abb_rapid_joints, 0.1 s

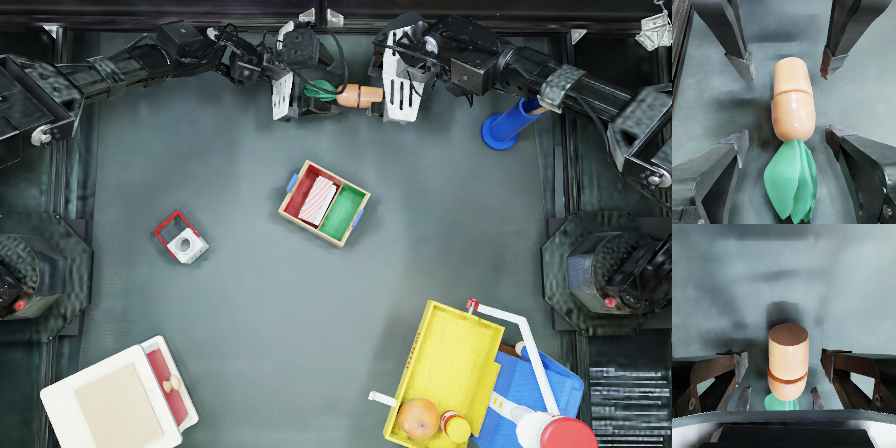R joints -44 23 7 13 47 133, 303 -91 38, 3 26 -96, -100 7 -1, 60. L joints 47 38 4 90 -43 -59, 312 -29 24, -7 -86 -50, -100 7 1, 62. Camera -7 3 835, 11 -4 -99, -1 -100 4
T_ROB_R: MoveAbsJ [-43.5,23.4,7.1,12.7,47.3,133.3], vmax, fine, tool0;
T_ROB_R: g_MoveTo 60.0;
T_ROB_L: MoveAbsJ [47.0,38.1,4.0,89.7,-42.7,-59.1], vmax, fine, tool0;
T_ROB_L: g_MoveTo 62.0;

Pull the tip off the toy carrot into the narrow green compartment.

T_ROB_R: MoveAbsJ [-43.3,24.4,7.6,13.1,46.4,133.3], vmax, fine, tool0;
T_ROB_R: g_MoveTo 60.1;
T_ROB_L: MoveAbsJ [45.8,39.4,2.4,89.6,-42.7,-59.3], vmax, fine, tool0;
T_ROB_L: g_MoveTo 62.3;
